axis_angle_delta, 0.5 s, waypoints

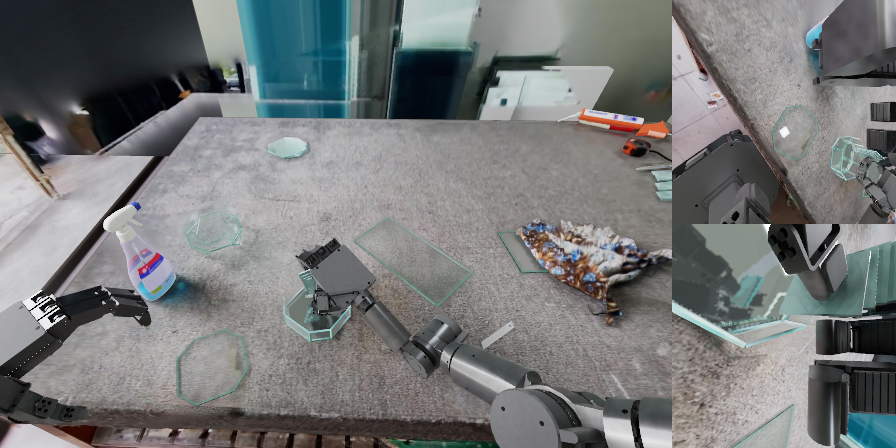R 519 47 63, 36 30 -88, -89 -16 -42, 0, tips -62 -90 110, -63 -102 126, -32 -96 100, -6 -90 64. L 269 373 195, -7 -35 -93, 99 -16 -2, 123, tips -61 49 146, -92 187 127, -70 213 122, -11 105 32. Base. Camera 58 1 689, 72 0 -69, 0 -100 -1

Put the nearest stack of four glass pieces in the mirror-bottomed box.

right position: 0.0 0.0 -0.5; rotation: -0.93 -0.31 0.18 0.5; thumb: 0.0 0.0 0.1; index: 0.0 -0.1 0.1; middle: 0.0 0.0 0.0; ring: 0.0 0.0 -0.1
left position: 0.0 0.0 0.0; rotation: -0.97 -0.15 0.20 0.3; gripper: 12.4; thumb: 0.0 0.0 0.0; index: 0.0 0.0 0.0; middle: -0.1 0.1 0.0; ring: 0.0 0.0 0.0
base: 0.0 0.0 0.0
